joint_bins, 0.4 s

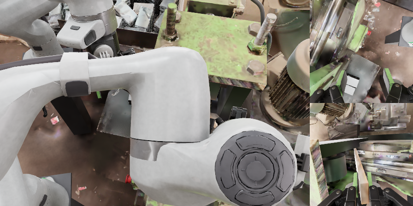R joints 20 -18 -27 -119 19 116 10, 538 -309 448, 29 39 -88, -32 -82 -47, 18. L joints -55 -20 3 -128 -10 125 33, 294 -125 409, 6 -34 -94, -98 -18 0, 74. Camera 347 -490 974, 7 48 -87, 99 -14 0

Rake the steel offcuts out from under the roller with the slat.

128 128 127 128 128 128 127 1 128 128 128 128 128 128 128 218
